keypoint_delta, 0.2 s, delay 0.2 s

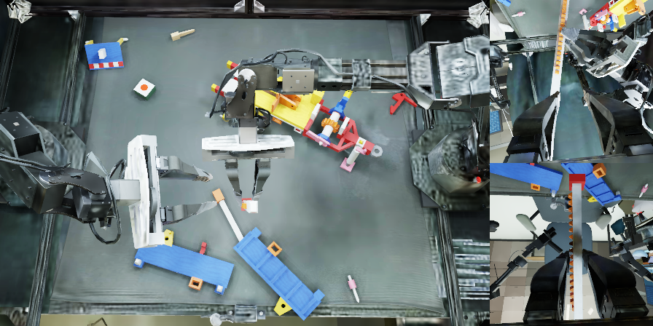R 7 763 223, 0 72 -70, 100 4 4, 15. L -52 646 200, 81 56 18, -13 -13 98, 31. Camera 993, 0 93 35, 100 0 0

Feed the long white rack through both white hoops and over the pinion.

R500500500515501501485499499 L509509481507487504498503497
